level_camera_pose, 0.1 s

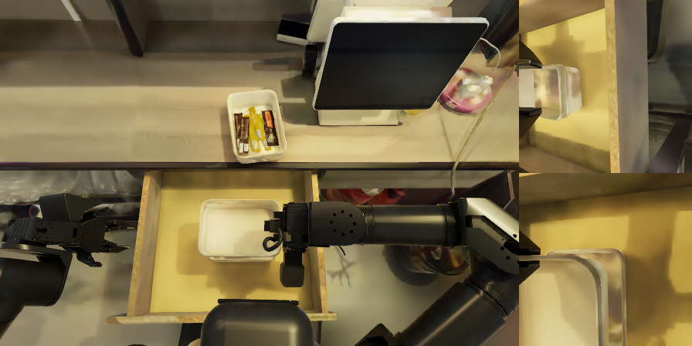R 76 832 170, -11 97 20, -99 -11 0, 4. L -315 774 131, 45 89 10, 0 -11 99, 39. Camera 867, 2 93 37, 100 -2 0
R519708292489597520401489500004 L421693283545589510500489599039

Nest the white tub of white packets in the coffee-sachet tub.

R519709293489597520401489500000 L421693283545589510500489599040
